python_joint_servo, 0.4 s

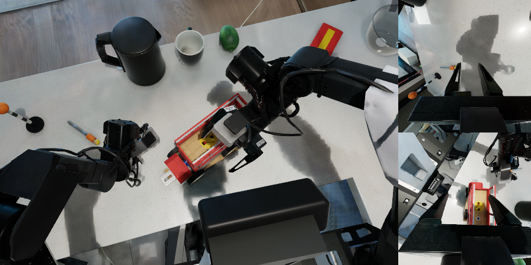R joints 38 115 -103 56 36 -80, 273 -13 262, -34 64 -69, 88 47 0, 87. L joints -23 112 -43 -21 23 50, 369 227 78, 47 9 -88, -79 -39 -47, 35. Camera 169 52 816, 26 -5 -96, -18 -98 0
right.servo_j([0.657, 2.015, -1.801, 0.973, 0.629, -1.394])
right.gripper.move(0.087)
left.servo_j([-0.410, 1.961, -0.749, -0.372, 0.401, 0.871])
left.gripper.move(0.035)

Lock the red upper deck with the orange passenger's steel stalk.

left.servo_j([-0.386, 1.997, -0.766, -0.396, 0.481, 1.177])
left.gripper.move(0.036)
